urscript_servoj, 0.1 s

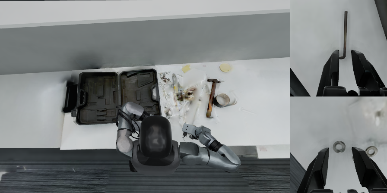R joints 20 -76 4 -46 10 50 43, 108 -238 15, 6 13 -99, 92 -39 1, 35. L joints -95 18 -104 -21 54 -81 -55, 118 76 12, 9 24 -97, 93 -37 -1, 19. Camera -2 44 1022, 33 2 -94, 3 -100 -1
servoj([0.3415, -1.3316, 0.0724, -0.8071, 0.1673, 0.8776, 0.7576]) # right
rq_move(145) # right
servoj([-1.6531, 0.3070, -1.8175, -0.3735, 0.9408, -1.4192, -0.9545]) # left
rq_move(195) # left

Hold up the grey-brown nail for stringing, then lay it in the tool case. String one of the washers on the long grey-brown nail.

servoj([0.3311, -1.3176, 0.1152, -0.7919, 0.1529, 0.8713, 0.7458]) # right
servoj([-1.6731, 0.2958, -1.8616, -0.3868, 1.0025, -1.3661, -0.8874]) # left
rq_move(199) # left
